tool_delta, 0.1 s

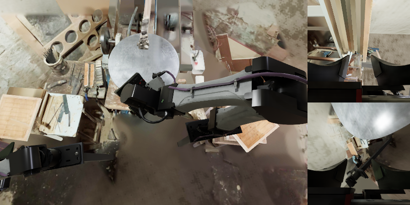R -109 634 210, -49 72 49, 53 69 -49, 84. L -709 936 50, -18 17 97, 2 -99 17, 72. Camera 702, 0 96 29, 100 0 0

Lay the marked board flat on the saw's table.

R479438514522495507496 L501513501496502494499
